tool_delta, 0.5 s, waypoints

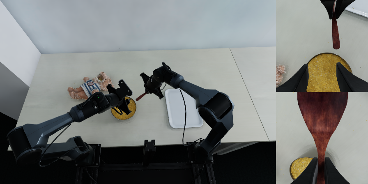R 48 762 438, -21 97 11, 62 22 -75, 8. L -65 701 370, 39 75 54, 60 23 -76, 40. Camera 931, -1 87 49, 100 1 0

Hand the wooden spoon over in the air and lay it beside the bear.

R478497497499497506492 L505513511497497505499
